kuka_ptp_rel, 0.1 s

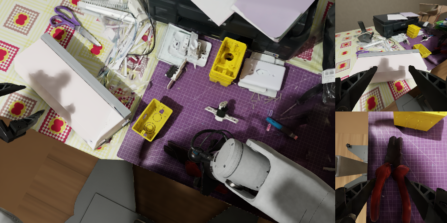R joints -10 -52 -26 -109 47 44 21, 308 -30 15, -1 27 -96, 100 5 0, 69. L joints 124 -79 -152 -120 2 28 -83, 255 403 159, 74 -32 -59, -40 -92 0, 82. Camera 171 2 964, 24 11 -96, 43 -90 0

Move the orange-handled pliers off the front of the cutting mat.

R: PTP_REL {A1 1.22, A2 0.65, A3 0.22, A4 -1.37, A5 0.57, A6 0.92, A7 0.74}
R: GRIP(57.7)
